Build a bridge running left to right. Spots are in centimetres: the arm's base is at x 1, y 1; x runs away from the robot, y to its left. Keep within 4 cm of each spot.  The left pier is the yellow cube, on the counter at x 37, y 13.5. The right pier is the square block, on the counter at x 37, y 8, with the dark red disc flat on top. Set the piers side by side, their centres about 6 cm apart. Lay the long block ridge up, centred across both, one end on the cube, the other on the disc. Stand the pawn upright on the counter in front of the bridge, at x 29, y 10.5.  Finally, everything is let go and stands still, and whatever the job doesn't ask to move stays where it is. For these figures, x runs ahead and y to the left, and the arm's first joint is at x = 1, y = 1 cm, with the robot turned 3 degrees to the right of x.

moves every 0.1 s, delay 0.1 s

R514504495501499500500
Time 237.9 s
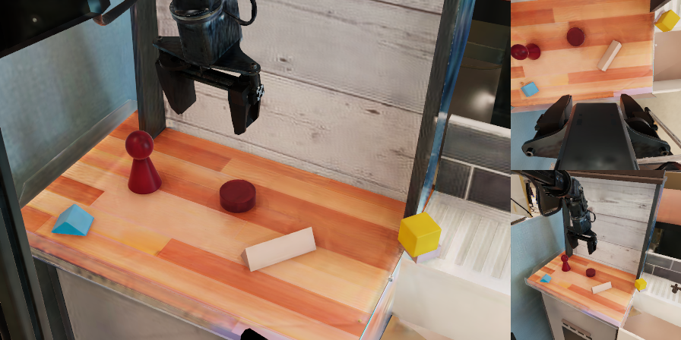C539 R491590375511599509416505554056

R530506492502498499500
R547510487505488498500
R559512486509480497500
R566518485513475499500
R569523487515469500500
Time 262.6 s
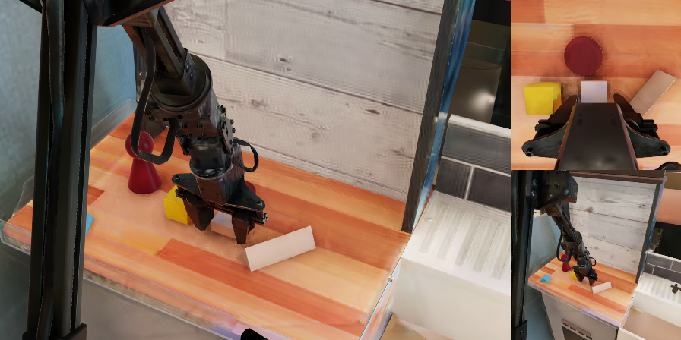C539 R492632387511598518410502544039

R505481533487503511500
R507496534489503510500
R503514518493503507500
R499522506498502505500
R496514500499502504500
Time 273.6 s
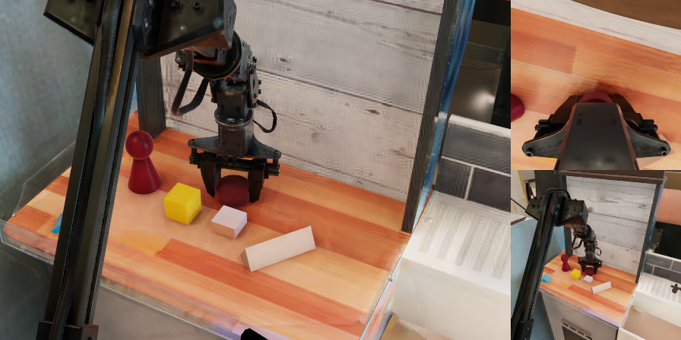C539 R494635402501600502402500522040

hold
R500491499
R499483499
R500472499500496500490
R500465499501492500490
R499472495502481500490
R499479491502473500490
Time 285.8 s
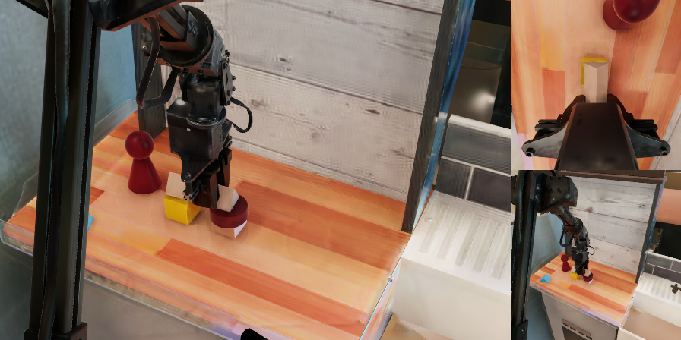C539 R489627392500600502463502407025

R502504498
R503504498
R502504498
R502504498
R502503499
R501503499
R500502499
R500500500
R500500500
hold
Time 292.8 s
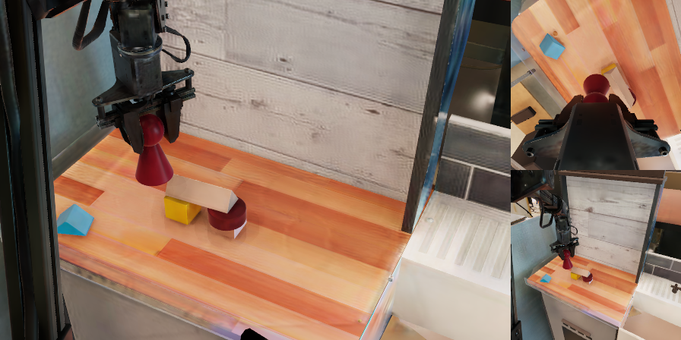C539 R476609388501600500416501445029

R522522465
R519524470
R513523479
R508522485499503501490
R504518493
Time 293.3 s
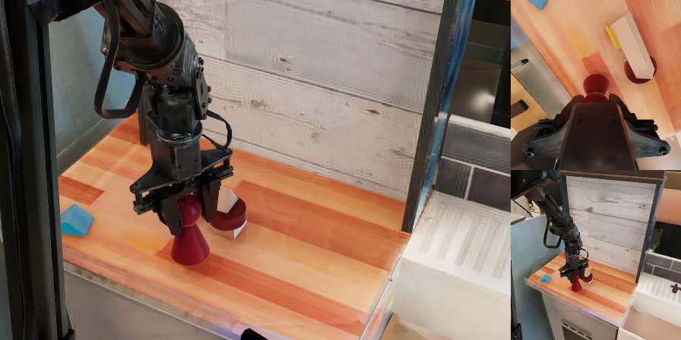C539 R485620373502600501417502445029

R502514497
R501511498
R501508498
R501504498
R501502499
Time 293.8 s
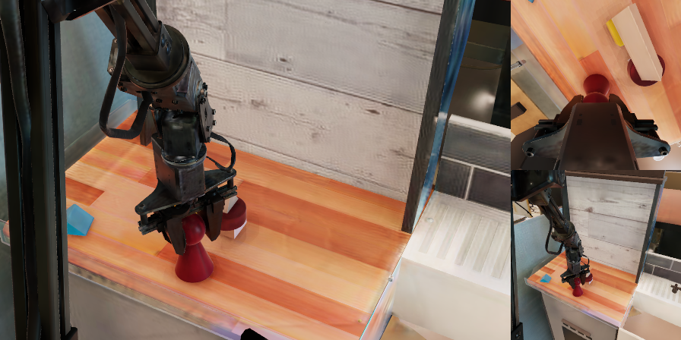C539 R486624373502600501416502445029

R501502499
R501502499
R501502499
R501502499
hold
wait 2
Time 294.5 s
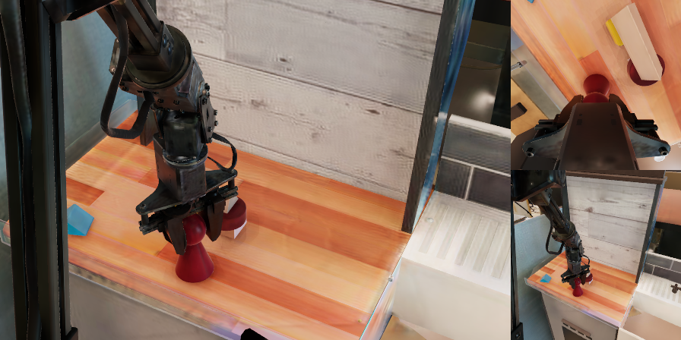C539 R486624373501600501416501446030

hold
R500500499500500500526
R500501500500500500526
R500500500500500500519
R500498501
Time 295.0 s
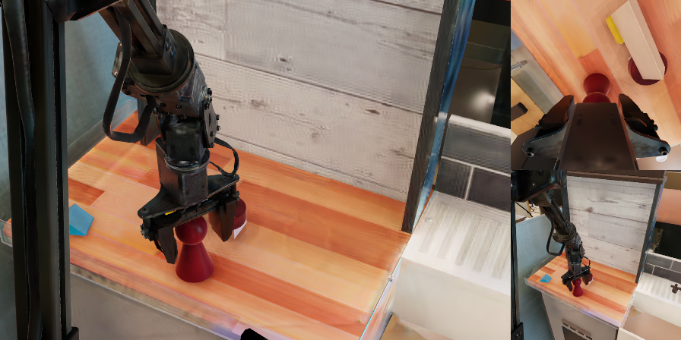C539 R486625372501600500416501446053

R499498501
R499498501
hold
R499485503501500500500
R499471506503500499500
R497460505
R496453504502498498500
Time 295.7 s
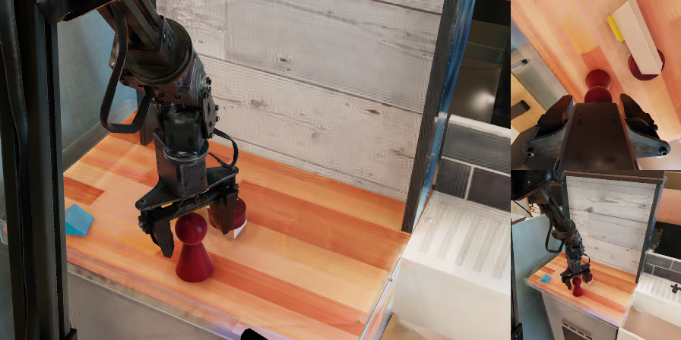C539 R486621372500600499416500446055

R493453504502498498500
R489456503502499498500
R485466502502499498500
R484475503502498498500
R489487501501498498500
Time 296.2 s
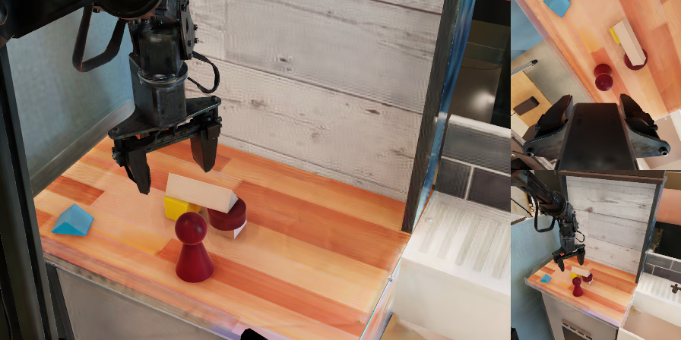C539 R481603372500600500415500447055

R496493501
R500496501
R500497501
R500497501
R500497500
R501497500
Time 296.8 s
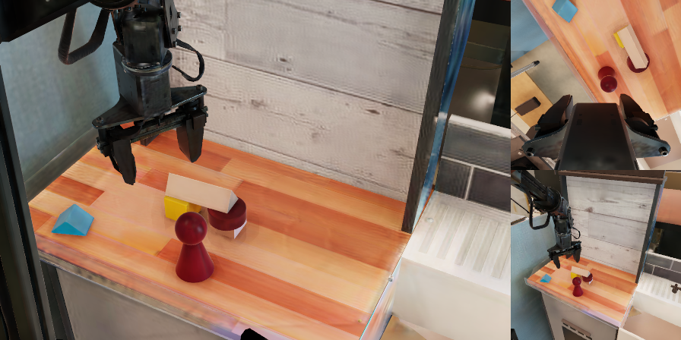C539 R479601372500600501416501446055

R501498500
hold
hold
hold
hold
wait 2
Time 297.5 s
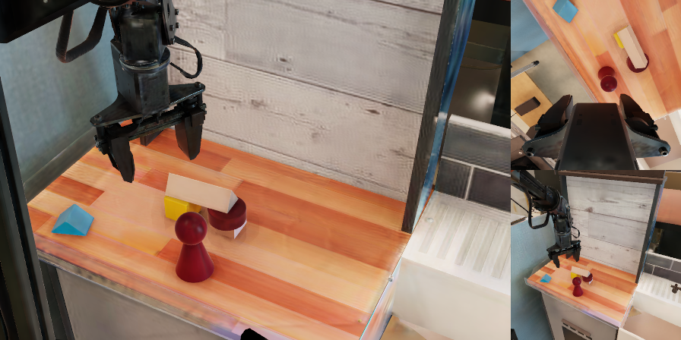C539 R479600372500600502416501446055

hold
hold
hold
hold
hold
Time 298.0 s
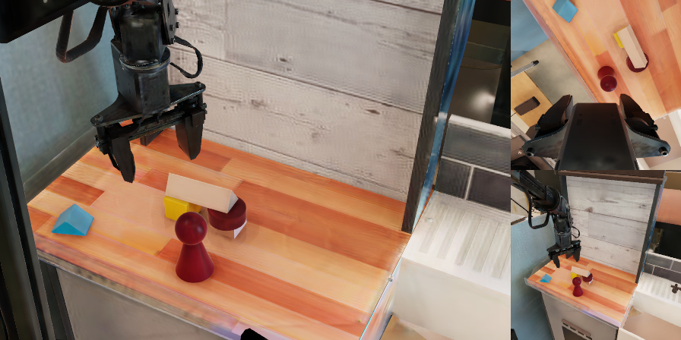C539 R479600372501600502416501446055

hold
hold
hold
hold
hold
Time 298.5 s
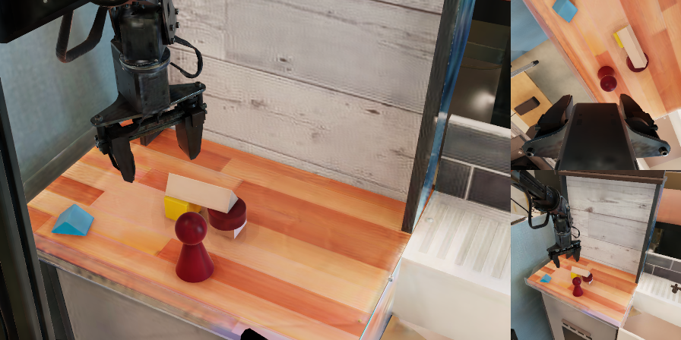C539 R479600372501600502416501446055

done
